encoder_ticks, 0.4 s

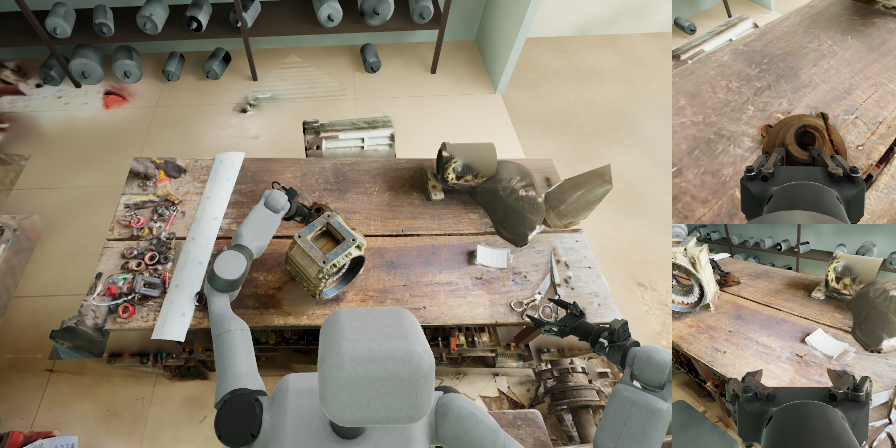R joints 54 -41 -66 95 37 -26 -79, 297 -567 196, 69 40 -60, 50 -86 1, 89. L joints 155 74 -94 -34 -81 28 32, 777 93 23, 43 -43 -79, -71 -70 0, 33. Camera -96 3 1285, 55 1 -84, -3 -100 -3
2664,1577,1296,3133,2465,1756,1152,89,3811,2887,976,1664,1129,2362,2413,33

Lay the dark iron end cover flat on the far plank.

2664,1577,1296,3133,2465,1756,1152,89,3810,2886,976,1664,1129,2361,2414,63
